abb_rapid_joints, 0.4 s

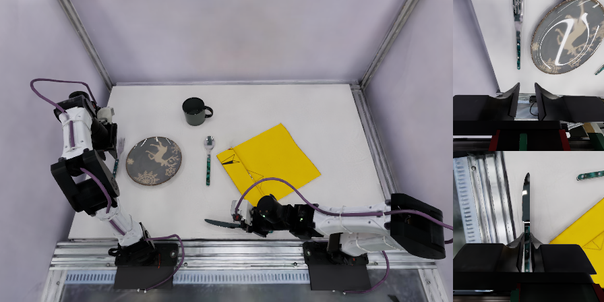R joints 72 69 23 5 -5 -8, 82 -16 44, 14 74 -65, 99 -16 3, 12. L joints 24 102 92 -71 3 19, 301 443 142, 15 1 -99, 8 -100 1, 36. Camera -169 26 956, 51 2 -86, 0 -100 -2
T_ROB_R: MoveAbsJ [71.6,69.3,22.8,5.2,-5.5,-7.7], vmax, fine, tool0;
T_ROB_R: g_MoveTo 12.5;
T_ROB_L: MoveAbsJ [24.4,102.1,91.6,-70.9,3.3,19.2], vmax, fine, tool0;
T_ROB_L: g_MoveTo 36.2;

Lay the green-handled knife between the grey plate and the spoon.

T_ROB_R: MoveAbsJ [69.3,84.4,37.6,11.9,6.7,5.8], vmax, fine, tool0;
T_ROB_R: g_MoveTo 0.0;
T_ROB_L: g_MoveTo 36.7;
